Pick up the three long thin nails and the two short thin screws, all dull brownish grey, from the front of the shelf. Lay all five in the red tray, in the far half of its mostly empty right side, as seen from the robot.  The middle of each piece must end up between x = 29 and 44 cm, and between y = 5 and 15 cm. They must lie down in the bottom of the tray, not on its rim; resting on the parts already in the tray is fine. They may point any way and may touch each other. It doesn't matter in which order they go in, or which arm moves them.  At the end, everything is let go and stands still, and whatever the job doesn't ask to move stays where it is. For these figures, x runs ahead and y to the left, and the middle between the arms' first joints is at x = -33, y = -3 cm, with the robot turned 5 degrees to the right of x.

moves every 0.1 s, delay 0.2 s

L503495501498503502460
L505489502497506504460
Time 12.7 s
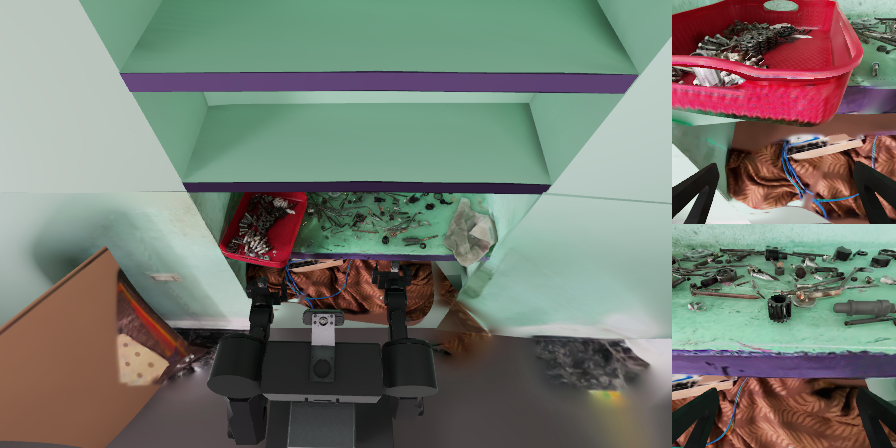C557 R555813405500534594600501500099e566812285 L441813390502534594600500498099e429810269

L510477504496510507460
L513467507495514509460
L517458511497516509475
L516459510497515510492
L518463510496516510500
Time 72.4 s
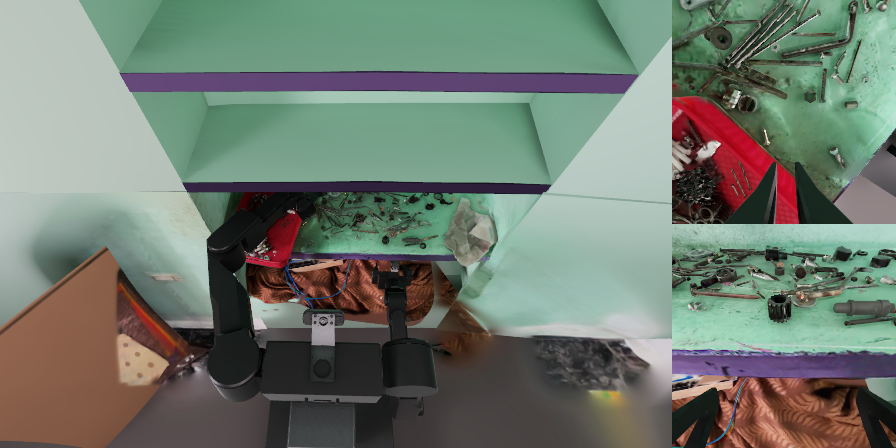C557 R555813405500534594600501500099e566812285 L478793448517597518552506415013e422729380

L539525488499510502500
L530522490498507501500
L524524492499505501500
L521525495500505502500
L520528493498506502500
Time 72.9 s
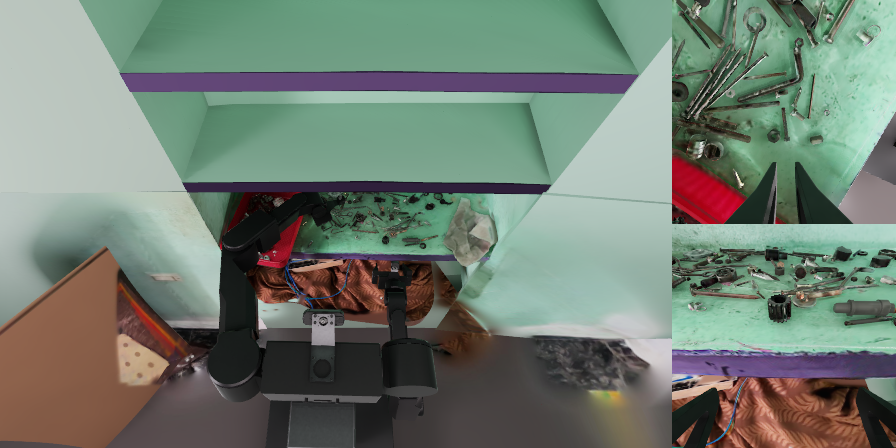C557 R555813405500534594600501500099e566812285 L493797444519597517540509409013e431731382

L523524491498506501500e522518501
L515521495499503502500e516517500
L512520496
L510518497499501500500
L511516496
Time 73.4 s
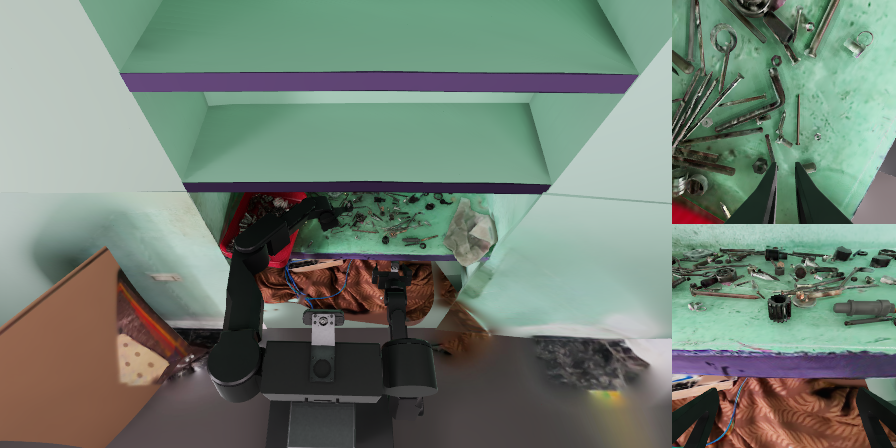C557 R555813405500534594600501500099e566812285 L499805443517597516532510406013e438735383

L509516495
L508516495499501501500
L508517494
L508517495
L507516495
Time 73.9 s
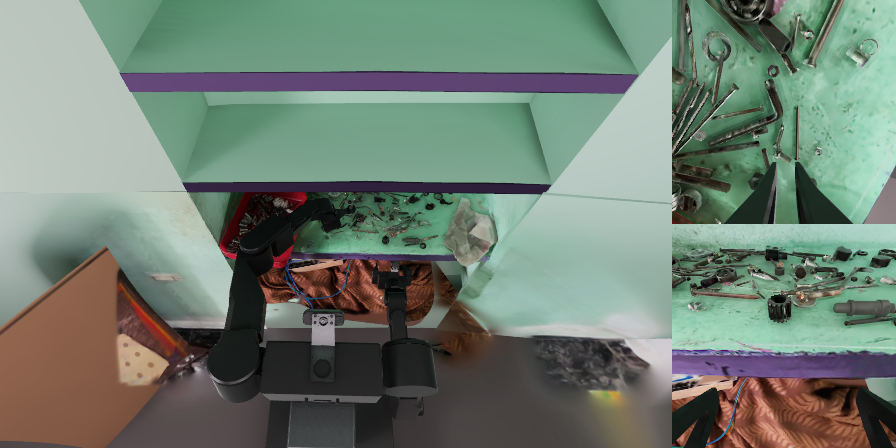C557 R555813405500534594600501500099e566812285 L501808443517597517531511406013e442736383

L505514495
L504511495
L504510494
L505510494
L505510494
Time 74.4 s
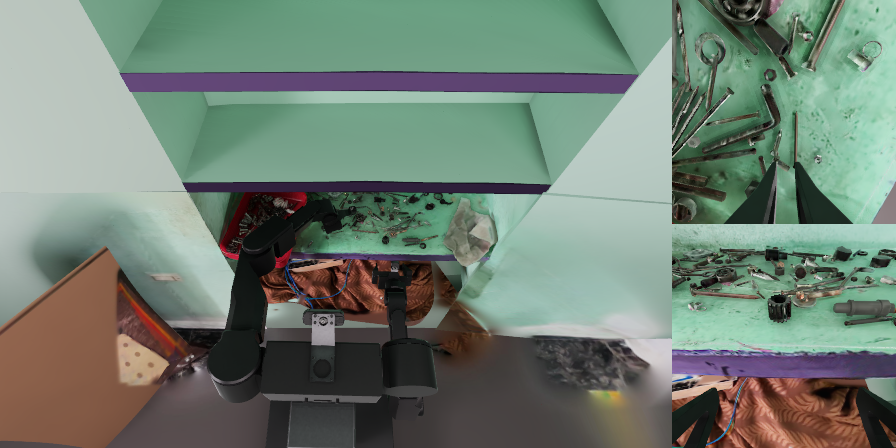C557 R555813405500534594600501500099e566812285 L502809443517597517531511406013e443737383

L504510494
L504510494
L504510495
L504510495
L504510495
L505510495
L505510494
L505510494
L505510494
L505510494
L505510494
L505510494
L505510494
L505510494
L505508495
L503503498
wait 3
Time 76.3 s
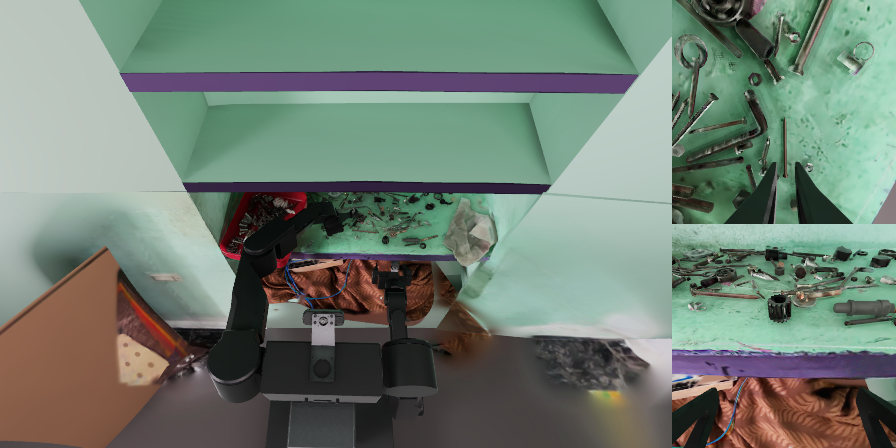C557 R555813405500534594600501500099e566812285 L503812442517597515530510405013e444739383

hold
L499503501
L500505501
L501506500
L502507499
L502506499
L501506500
L500506499
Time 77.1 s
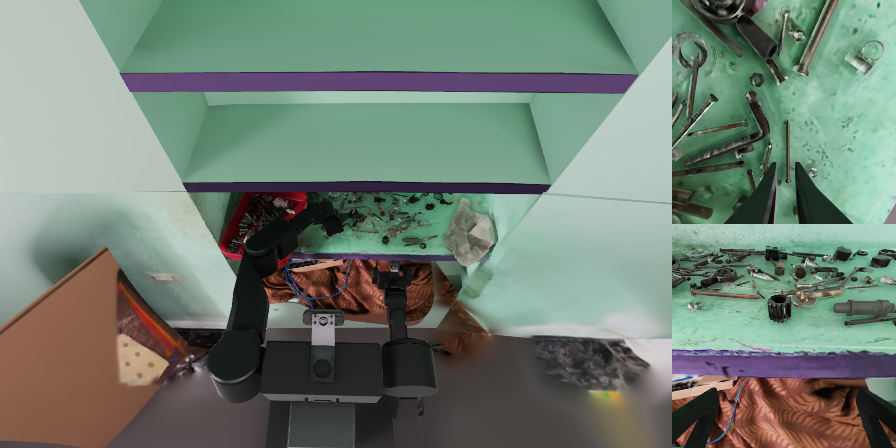C557 R555813405500534594600501500099e566812285 L503813442517597516531510405013e445739383

L500506499
L500506499
L501506499
L501506499
L501506499
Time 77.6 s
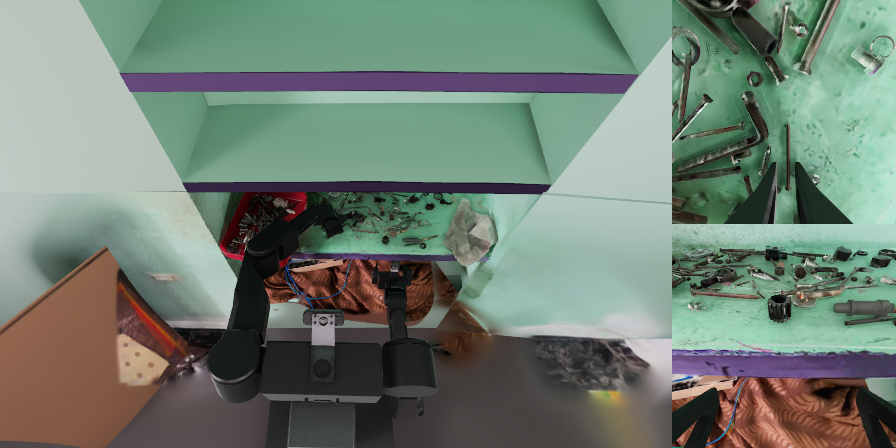C557 R555813405500534594600501500099e566812285 L503816443517597516531510405013e446740382

L500500500
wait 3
L501502500
L501504500
L500504500500500500486
L500504500500500500486
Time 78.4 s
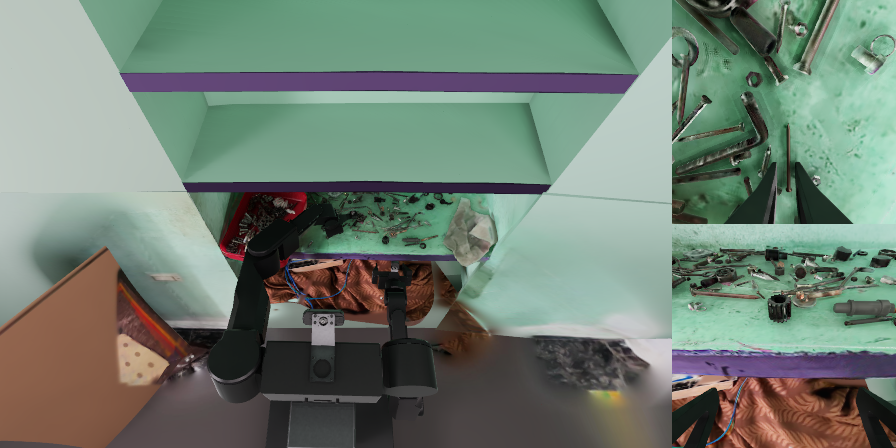C557 R555813405500534594600501500099e566812285 L503816443517597516530510405013e447740382

L499504500
L499504500
L498504500
L498500499
L498496499
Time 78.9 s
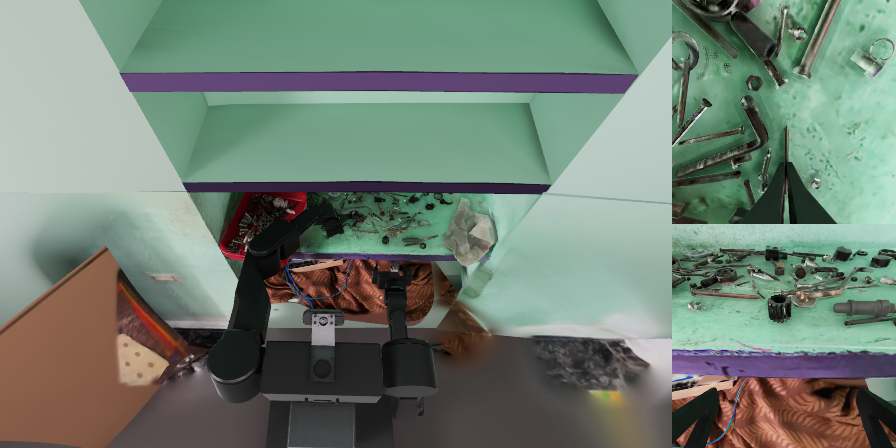C557 R555813405500534594600501500099e566812285 L504816443518597516530510405002e447740382

L497491499
L497485501
L496481503
L492479506
L492478508
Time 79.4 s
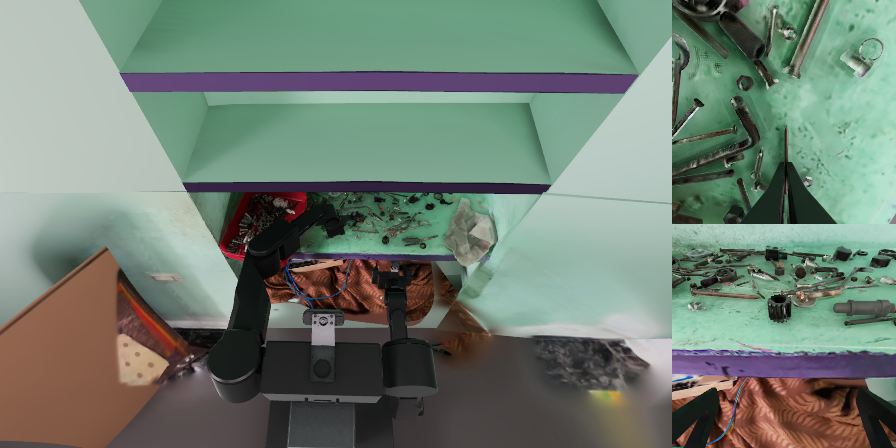C557 R555813405500534594600501500099e566812285 L504815441516598514529509405002e447740383

L494481508
L497486505
L497489504
L497490505
L496490506
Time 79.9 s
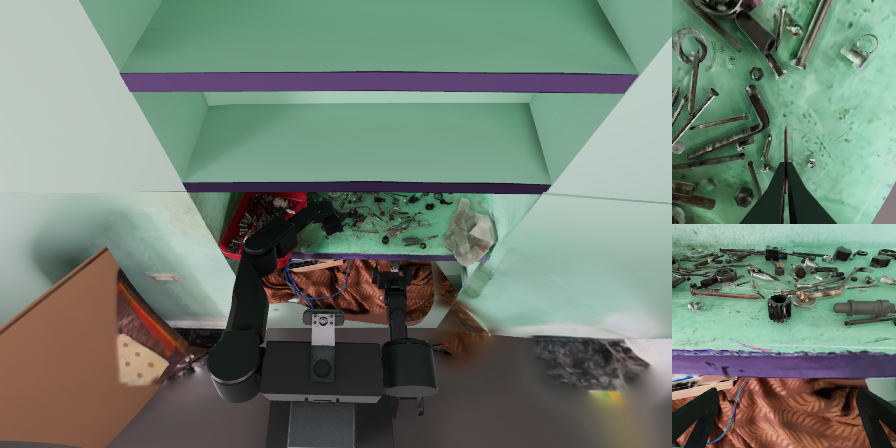C557 R555813405500534594600501500099e566812285 L502812442516598514529509405002e445738383

L496490506
L496490506
L496490506
L496490506
L497490506
L497490505
L496492505
L496493504
L497494504
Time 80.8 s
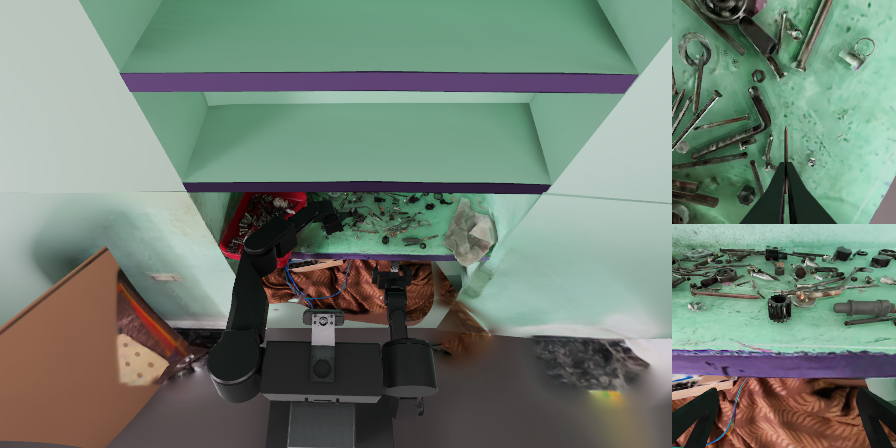C557 R555813405500534594600501500099e566812285 L502811442516598515529509405002e444738383

L497494504
L497494504
L497493504
L497494504
L497493504
L497494504
L497493504
L497494504
L497494504
L497494504
L497494504
L497494504
L492490505501498499498
L487486505501496499498
L476479508501493498498
L471475508500492498498
L461468510500490498498
L457464511500488497498
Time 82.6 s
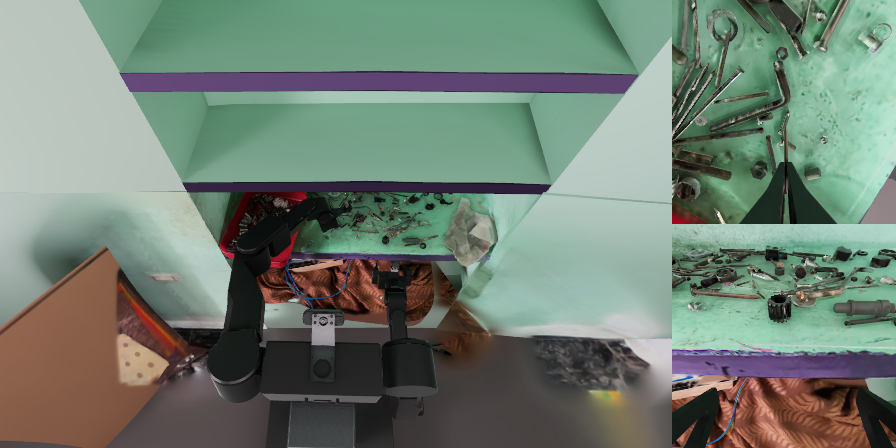C557 R555813405500534594600501500099e566812285 L496807444516597515537508407002e438736382

L459470511501489497498
L465477509501491498498
L471482505500493498498
L482486504501496498498
L477488507501494498498
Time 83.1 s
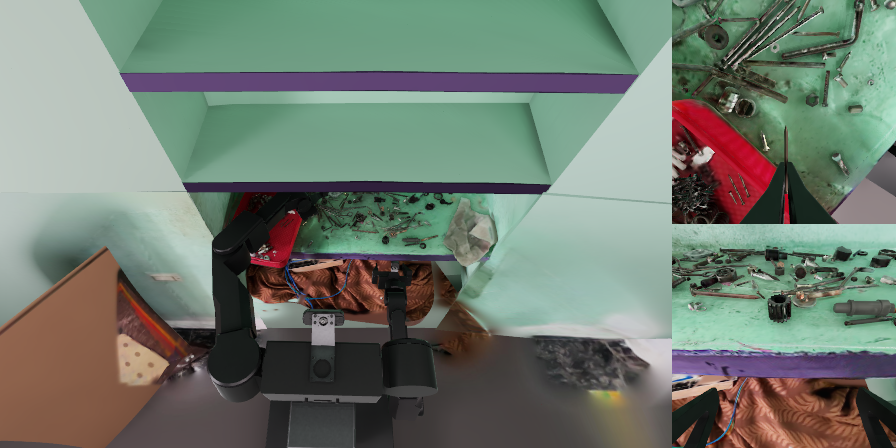C557 R555813405500534594600501500099e566812285 L476795449516597517554506416002e422732380

L472490507500493498498
L462490509500491499498
L472491507500493499498
L473496508500493499498
L470501508500492498498
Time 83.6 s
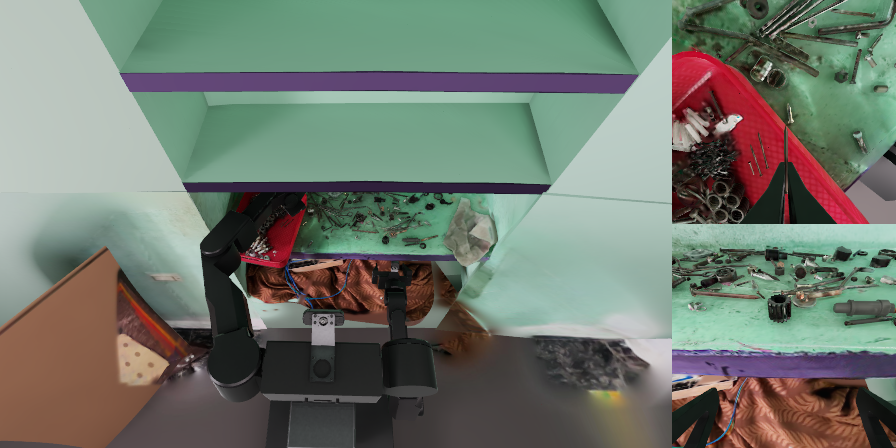C557 R555813405500534594600501500099e566812285 L464791451517597518562504422002e415730378

L468502508500491498498
L467513507499490499498
L473523505499491498498
L482532502498492498498
L487538497497492499498
